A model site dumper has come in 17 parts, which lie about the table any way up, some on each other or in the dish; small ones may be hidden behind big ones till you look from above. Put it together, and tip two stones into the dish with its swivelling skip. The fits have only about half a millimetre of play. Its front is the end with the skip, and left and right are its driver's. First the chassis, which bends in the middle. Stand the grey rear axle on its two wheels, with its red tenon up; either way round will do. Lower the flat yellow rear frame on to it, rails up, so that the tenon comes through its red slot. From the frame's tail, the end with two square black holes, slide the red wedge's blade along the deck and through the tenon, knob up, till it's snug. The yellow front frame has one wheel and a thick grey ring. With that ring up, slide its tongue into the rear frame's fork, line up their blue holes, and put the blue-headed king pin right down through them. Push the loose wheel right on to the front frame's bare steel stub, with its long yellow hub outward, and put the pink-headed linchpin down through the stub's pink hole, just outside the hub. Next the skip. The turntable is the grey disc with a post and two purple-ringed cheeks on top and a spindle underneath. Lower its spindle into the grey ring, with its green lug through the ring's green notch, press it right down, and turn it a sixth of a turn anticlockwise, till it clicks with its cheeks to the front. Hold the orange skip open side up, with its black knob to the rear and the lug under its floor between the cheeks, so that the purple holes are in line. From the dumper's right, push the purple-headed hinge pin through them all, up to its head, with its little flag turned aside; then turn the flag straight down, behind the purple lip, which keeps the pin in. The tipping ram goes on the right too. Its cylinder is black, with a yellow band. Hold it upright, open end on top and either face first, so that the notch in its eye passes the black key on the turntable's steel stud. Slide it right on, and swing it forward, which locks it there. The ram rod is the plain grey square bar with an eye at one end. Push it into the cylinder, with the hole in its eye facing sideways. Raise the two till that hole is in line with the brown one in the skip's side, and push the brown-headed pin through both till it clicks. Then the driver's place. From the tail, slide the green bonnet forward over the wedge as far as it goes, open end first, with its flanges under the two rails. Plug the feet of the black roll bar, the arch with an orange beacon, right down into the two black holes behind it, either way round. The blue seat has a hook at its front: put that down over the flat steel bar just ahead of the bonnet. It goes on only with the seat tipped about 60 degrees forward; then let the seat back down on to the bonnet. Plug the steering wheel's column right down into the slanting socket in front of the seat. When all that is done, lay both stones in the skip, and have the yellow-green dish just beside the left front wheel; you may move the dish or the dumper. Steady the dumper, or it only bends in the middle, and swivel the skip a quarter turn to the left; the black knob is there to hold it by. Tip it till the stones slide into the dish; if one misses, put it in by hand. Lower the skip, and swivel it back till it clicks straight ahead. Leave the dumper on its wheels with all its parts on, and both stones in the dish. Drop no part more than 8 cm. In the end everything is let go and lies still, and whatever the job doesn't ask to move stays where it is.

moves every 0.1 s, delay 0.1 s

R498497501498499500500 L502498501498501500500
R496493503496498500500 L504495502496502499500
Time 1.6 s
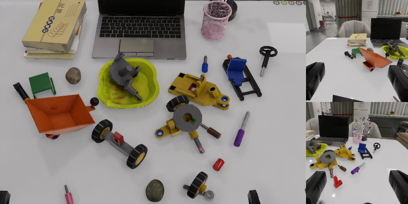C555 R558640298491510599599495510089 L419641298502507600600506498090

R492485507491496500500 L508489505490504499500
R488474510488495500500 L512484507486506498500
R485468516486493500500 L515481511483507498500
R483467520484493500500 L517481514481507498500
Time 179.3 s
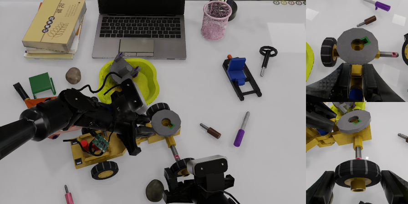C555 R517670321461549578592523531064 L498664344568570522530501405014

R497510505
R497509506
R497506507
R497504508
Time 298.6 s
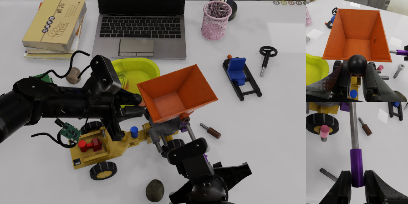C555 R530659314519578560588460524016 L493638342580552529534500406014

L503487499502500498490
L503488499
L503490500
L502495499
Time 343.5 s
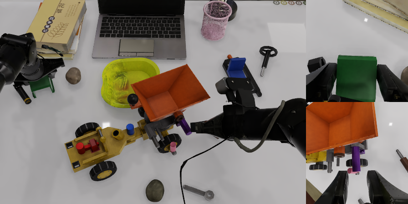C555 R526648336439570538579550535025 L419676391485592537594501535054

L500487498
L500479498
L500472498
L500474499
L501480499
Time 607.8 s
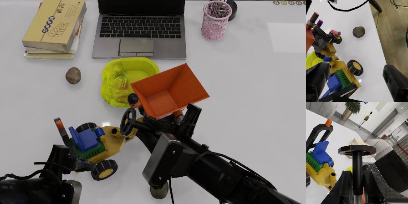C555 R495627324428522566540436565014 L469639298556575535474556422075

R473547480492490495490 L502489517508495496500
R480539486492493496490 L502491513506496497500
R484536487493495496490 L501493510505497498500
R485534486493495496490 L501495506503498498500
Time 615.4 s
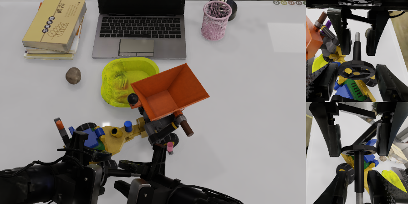C555 R484647308420536548519440577026 L476644308559570540477562425051

R515496492
R513498493
R512499494
R509500495
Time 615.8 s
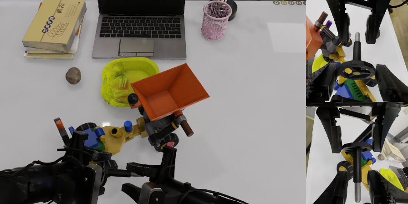C555 R488645306419535548519439577026 L476644308559570540477562425051

R508501496
R509501496
R510501495
R508502496
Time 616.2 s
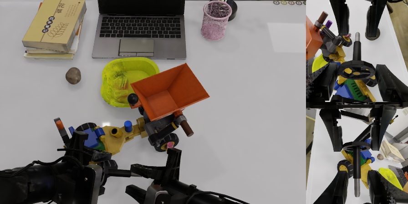C555 R490643305419535548519439577026 L476644308559570540477562425051

R506503498
R504504499
R503504500
R503505500
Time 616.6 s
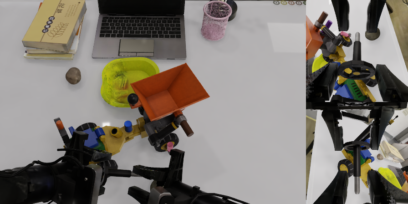C555 R491643304419535547519439577026 L476644308559570540477562425051

R503505500
R503504500
R502502500
hold
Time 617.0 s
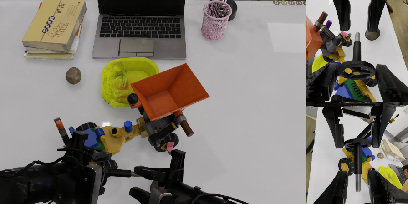C555 R491644304420536548519440577026 L476644308559570540477562425051

hold
hold
R499497500
R499494499
R498485499500499501500
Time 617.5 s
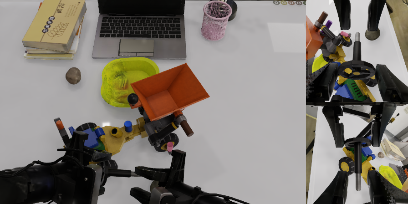C555 R492644304420536548519440578026 L476644308559570540477562425051

R497477499
R499469507501501502500
R504465516502505502500
R510468527502510503500
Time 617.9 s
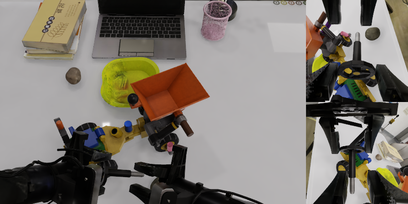C555 R492637304420535548520440577026 L476644308559570540477562425051

R514471534502513504500
R515476535501514504500
R517477536501514504500 L501497500499501500490
R519477537501515505500 L503493500499502501490
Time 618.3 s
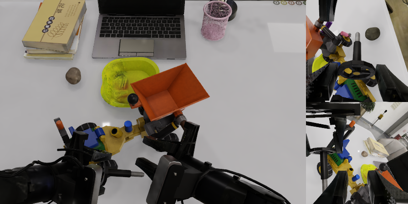C555 R496629314425531559531439572026 L476644308559570540477562425051

R520478539501515505500 L504490500499503502490
R513485528500510503500 L503493500
R515486527500510503500 L503490501499503504490
R518485529500511504500 L504486502498504506490
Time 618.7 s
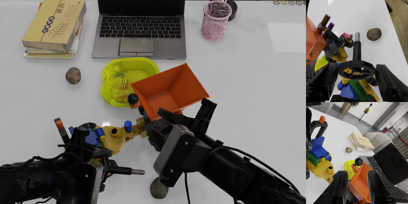C555 R502622324433527569544439566026 L477641309559571540474563427051

R522481534501513504500 L505481503498505508490
R515486525500510503500 L503487502498504506490
R517486524500510503500 L501491505499503508490
R521484526501511504500 L500493508500504511490
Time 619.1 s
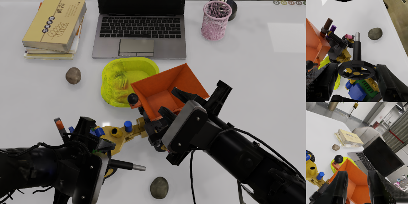C555 R508617333441524577554441560026 L478636310555575537466561428051

R527480531501513505500 L500492511501504513490
R519485523501510504500 L500495508500503510490
R520484522501510503500 L498497512501502512490
R523483523501511503500 L497497516502502514490
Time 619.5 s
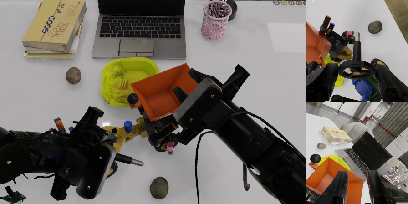C555 R515613340450521584563443552026 L478634314548580535455557431051

R524482524501511503500 L496497518503502515490
R521485520501509504500 L494496523504500518490
R517487516501507503500 L491494528505499520490
R510491511501504502500 L488492532507498522490
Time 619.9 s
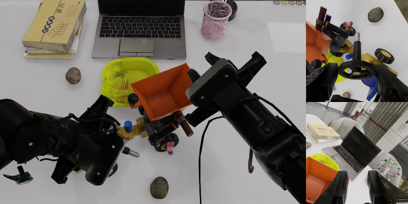C555 R523609347459520589571445544026 L477633320535586537444550434051

R504493507 L485490533508496523490
R501495504 L487492523507497517490
R500495503 L485496521507495515490
R499495503 L484499519506495514490
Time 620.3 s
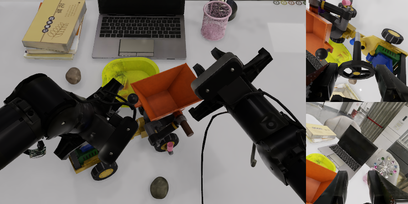C555 R525608348462519590573446543026 L476632329516589542436542436051

R499495503 L484499518506494514490
R499496502 L484500515506494512490
R499497501 L484499511506495510490
R499498500 L485499509505496508490
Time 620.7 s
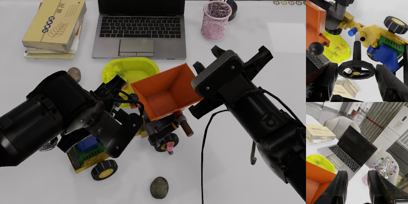C555 R525607349462519590573446542026 L474634334505589546434537435051

L485498508505496508490
L485499508504496508490
L487498506504497507490
L486498505504497507490
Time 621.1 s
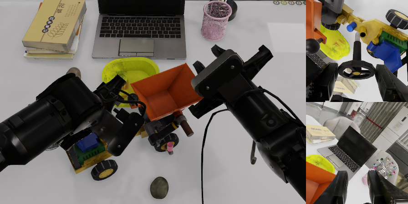C555 R525607349462519590572445542026 L472636336499588548434536434051

L486497506504497507490
L486497505504497507490
L487495504504498506490
L488493502503498505490
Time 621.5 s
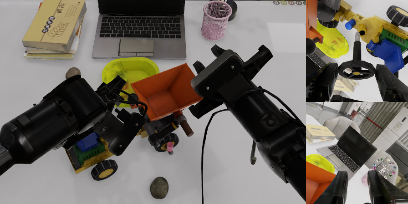C555 R525607349462519590572445542026 L472637337496587549434534433051

L488493501503498505490
L488493502503498504490
L488492502503498504490
L489493501503499504490
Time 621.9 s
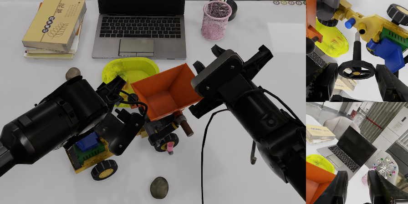C555 R525607349462519590572445542026 L471637338495587549434534433051

L492494500502499503490
L495495499
L498496499
L499497499
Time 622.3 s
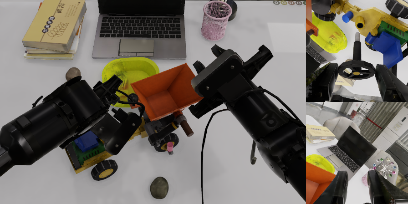C555 R525607349462518590572445542026 L469636338492586551434533433051

hold
hold
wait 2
L501504500
L501507500
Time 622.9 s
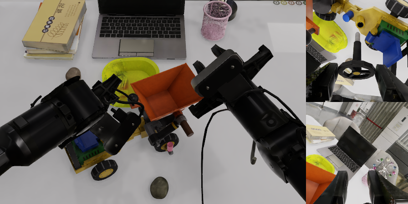C555 R525607349462518590572445542026 L469636338492586551434533433051

L502510501
L504511502
L505510503
L505509503
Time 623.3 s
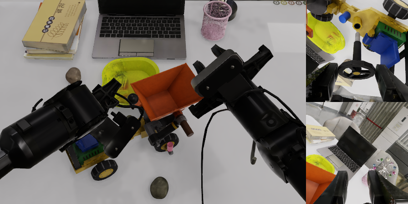C555 R525607349462518590572445542026 L468638337491586551434533433051

L505510504
L506511504
L506511504
L505510503
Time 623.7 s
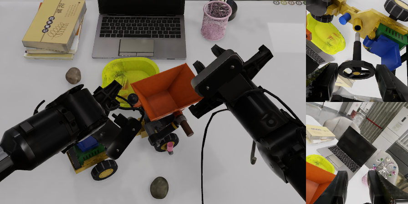C555 R525607349462518590572445542026 L469640337491585551434533433051

L504509503499501500490
L504508503
L504507503
L504506502
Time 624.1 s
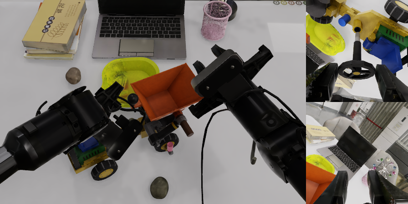C555 R525607349462518590572445542026 L469641337491586551434533433051

L503505502
L503505502
L503504502
L502503501
hold
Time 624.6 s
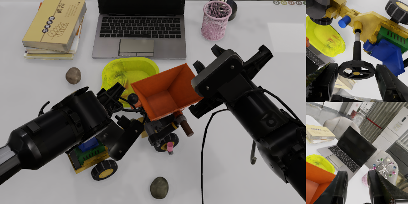C555 R525607349462518590572445542026 L470642338491586551433533433051

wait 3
L500501500
L500501500499499500490
L501503501
L502504501499498500490
L502504501499497500490
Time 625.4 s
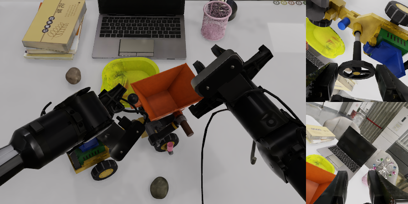C555 R525607349462518590572445542026 L470643338491586550433532433051

L502504501499496499490
L501504501499496499490
L501504500499496500490
L500502500500497500490
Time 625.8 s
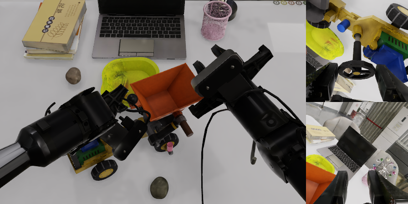C555 R525607349462518590572445542026 L471645338491587549435532431051

hold
L499498499
L499498499
L499498499
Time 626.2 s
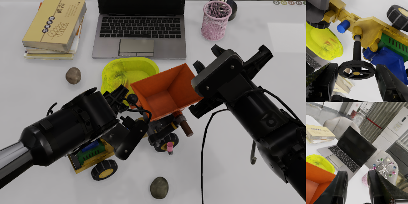C555 R525607349462518590572445542026 L471646339490587548436532430051

L499498500
L499498500
L499498500
hold
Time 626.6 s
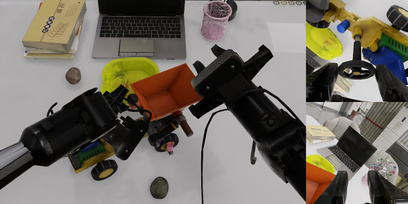C555 R525607349462518590572445542026 L471646338490587548436532430051

hold
L500500500499497500490
L500502501498495499490
L501504501499496499490
L501506502499499500490
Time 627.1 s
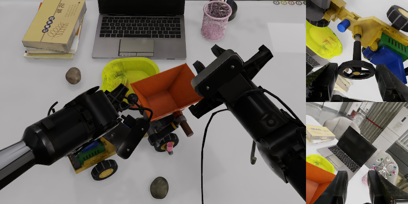C555 R525607349462518590572445542026 L471645338488587548438531428051

L502507502500502500490
L502507502501505501490
L502507502500502500490
L502507502499499500490
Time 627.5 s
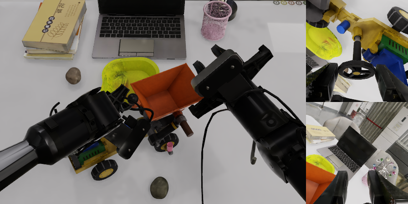C555 R525607349462518590572445542026 L472647339488587548438531428051

L501505501
L501504501
L500502500
hold
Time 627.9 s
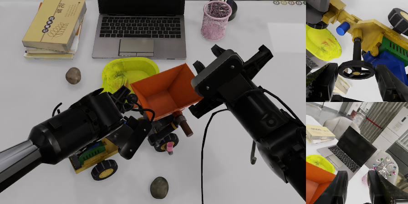C555 R525607349462518590572445542026 L472648339488587547439531427051

hold
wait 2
L500501500500500500514
L500501500500500500510
L500501500500500500508
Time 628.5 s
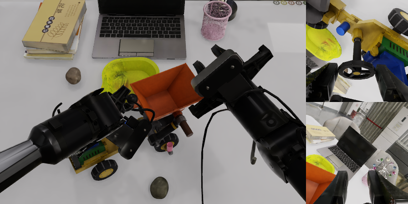C555 R525607349462518590572445542026 L472648339488587547439531427056

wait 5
L500497498
L501493496
L501488494
L501484491
L501485493
